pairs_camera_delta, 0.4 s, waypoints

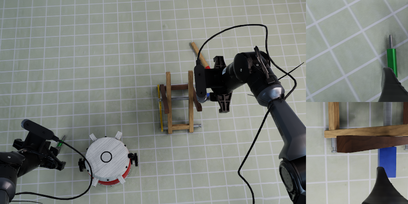R 152 -28 1034, -27 24 93, -7 -97 23, 30. L -276 126 1054, 22 -10 97, 90 41 -16, 27. Camera 1074, 0 -37 -93

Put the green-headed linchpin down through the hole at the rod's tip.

R: position x=+0 y=+0 z=+0 grip=-1 | L: position x=-1 y=+4 z=+4 rotation rx=-0.7 ry=-0.3 rz=-0.4 grip=+1
